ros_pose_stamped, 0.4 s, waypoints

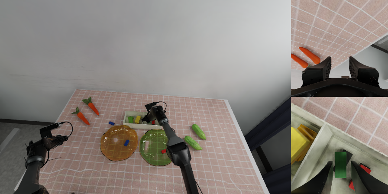R 543 -53 36, 31 20 -93, 50 -86 -2, 27. L 281 468 142, 50 28 -82, -50 86 -1, 36. Camera -41 -44 903, 68 3 -73, 7 -100 3
right_pose: {position: {x: 0.5431, y: -0.0530, z: 0.0356}, orientation: {x: -0.949, y: -0.253, z: -0.177, w: 0.059}}
right_gripper: {position: 0.0268}
left_pose: {position: {x: 0.2813, y: 0.4676, z: 0.1418}, orientation: {x: -0.250, y: 0.921, z: 0.074, w: 0.290}}
left_gripper: {position: 0.0360}

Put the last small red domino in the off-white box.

right_pose: {position: {x: 0.5342, y: -0.0575, z: 0.0918}, orientation: {x: -0.956, y: -0.198, z: -0.206, w: 0.069}}
right_gripper: {position: 0.0258}
left_pose: {position: {x: 0.2812, y: 0.4677, z: 0.1417}, orientation: {x: -0.249, y: 0.921, z: 0.075, w: 0.290}}
left_gripper: {position: 0.0362}
